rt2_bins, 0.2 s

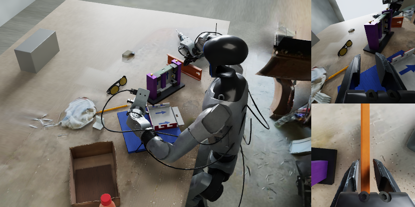R 273 -450 63, 47 -15 -87, -33 -94 -2, 26. L 340 -21 138, 28 -94 -22, -94 -22 -26, 24. Camera -112 938 1047, 28 -70 -66, -93 -38 0

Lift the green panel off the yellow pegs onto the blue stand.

0 128 128 128 128 128 127 138 128 128 128 128 128 128 180
